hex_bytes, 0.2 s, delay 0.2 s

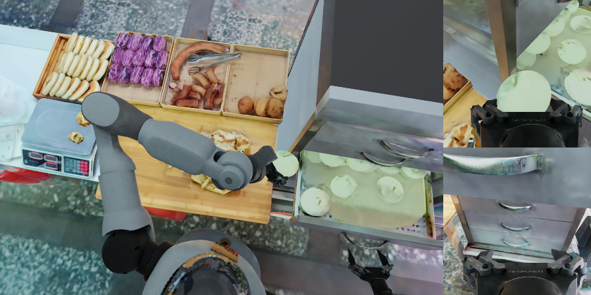R 517 1089 -6, 3 58 82, 100 -1 -3, 102. L 199 905 261, 58 77 27, 43 -1 -90, 92. Camera 1254, 0 94 34, 100 0 0

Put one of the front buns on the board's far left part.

80080080080080080000074A6BC7E488F8007451D3
